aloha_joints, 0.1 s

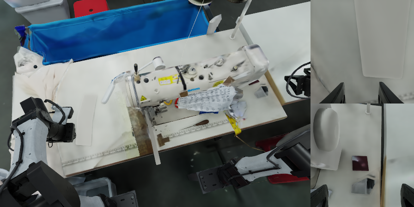R joints -67 100 90 -58 -46 -65, 262 -541 229, 76 4 -65, 10 -99 6, 77. L joints 20 100 68 -54 2 33, 303 330 70, 7 -1 -100, -24 -97 0, 37. Camera 63 38 811, 36 -10 -93, -26 -97 0
[0.342, 1.745, 1.181, -0.949, 0.038, 0.577, 0.37, -1.172, 1.742, 1.563, -1.011, -0.801, -1.143, 0.78]

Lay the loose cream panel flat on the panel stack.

[0.342, 1.745, 1.181, -0.949, 0.038, 0.577, 0.36, -1.085, 1.842, 1.411, -0.787, -0.772, -1.053, 0.77]
